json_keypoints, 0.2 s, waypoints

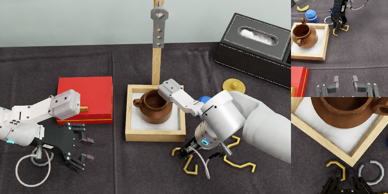R 483 -93 13, 19 15 -97, 61 -79 0, 17. L 436 141 111, 7 -71 -70, -100 -9 0, 32. Camera 89 13 838, 56 0 -83, 1 -100 0
{"right": {"points": [460.1, -111.5, 129.1, 471.6, -78.7, 12.7, 494.4, -108.2, 12.6]}, "left": {"points": [428.0, 226.3, 195.5, 410.2, 139.0, 111.1, 461.8, 143.8, 111.2]}}

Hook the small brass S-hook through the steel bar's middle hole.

{"right": {"points": [458.8, -110.5, 127.9, 475.6, -84.6, 11.5, 487.9, -100.5, 11.5]}, "left": {"points": [428.0, 226.3, 195.5, 409.9, 139.0, 111.1, 462.1, 143.8, 111.1]}}
